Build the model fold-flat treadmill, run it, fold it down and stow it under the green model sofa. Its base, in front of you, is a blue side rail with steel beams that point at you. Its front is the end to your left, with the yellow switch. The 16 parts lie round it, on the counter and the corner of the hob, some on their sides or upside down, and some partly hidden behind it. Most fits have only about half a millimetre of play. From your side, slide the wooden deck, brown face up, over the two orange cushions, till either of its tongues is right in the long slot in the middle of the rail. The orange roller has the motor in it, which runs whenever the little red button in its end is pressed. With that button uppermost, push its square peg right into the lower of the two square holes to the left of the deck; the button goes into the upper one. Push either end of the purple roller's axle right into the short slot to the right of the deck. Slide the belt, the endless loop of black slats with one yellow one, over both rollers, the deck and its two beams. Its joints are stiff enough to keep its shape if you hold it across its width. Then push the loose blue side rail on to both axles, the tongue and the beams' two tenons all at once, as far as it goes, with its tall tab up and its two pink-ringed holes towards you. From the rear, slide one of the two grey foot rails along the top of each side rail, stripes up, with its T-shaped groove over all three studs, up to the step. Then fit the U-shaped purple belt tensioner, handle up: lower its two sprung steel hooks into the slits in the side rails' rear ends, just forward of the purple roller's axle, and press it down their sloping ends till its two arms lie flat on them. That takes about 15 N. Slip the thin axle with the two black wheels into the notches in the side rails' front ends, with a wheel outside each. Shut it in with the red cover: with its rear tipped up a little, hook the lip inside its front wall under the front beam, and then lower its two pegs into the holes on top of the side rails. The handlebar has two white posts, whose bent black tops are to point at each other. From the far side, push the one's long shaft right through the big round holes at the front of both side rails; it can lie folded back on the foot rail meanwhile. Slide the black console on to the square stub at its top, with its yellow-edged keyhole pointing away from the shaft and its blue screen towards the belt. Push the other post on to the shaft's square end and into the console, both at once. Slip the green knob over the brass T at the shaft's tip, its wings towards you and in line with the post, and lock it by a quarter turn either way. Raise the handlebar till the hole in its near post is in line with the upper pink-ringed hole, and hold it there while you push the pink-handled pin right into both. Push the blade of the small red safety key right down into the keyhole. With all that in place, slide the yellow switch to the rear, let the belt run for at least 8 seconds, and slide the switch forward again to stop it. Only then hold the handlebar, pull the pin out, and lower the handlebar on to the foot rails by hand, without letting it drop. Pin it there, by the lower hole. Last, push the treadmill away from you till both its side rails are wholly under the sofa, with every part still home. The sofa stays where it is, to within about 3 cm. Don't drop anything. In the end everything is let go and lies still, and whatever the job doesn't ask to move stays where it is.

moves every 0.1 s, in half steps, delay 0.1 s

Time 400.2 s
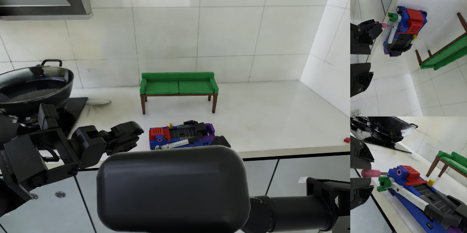C533 R489626384446533577556582505015e606615324 L474592368564536568551414498014e373578264

R500496502 L447500513506512536500
R500496502 L445500519506512536500
R500496502 L447500521508514534500
R500496502 L447504523508514534500
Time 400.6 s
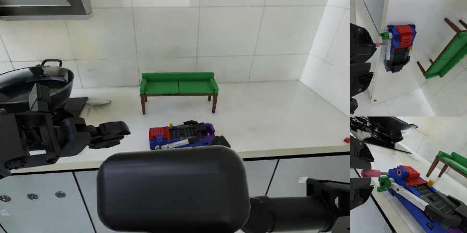C533 R489626384446533577556582505015e605615324 L464593370559549564571430488014e373577266

R500496502 L447504525506512536500
R500496502 L447504527506512536500
L447504527506514534500
L445506527506514534500
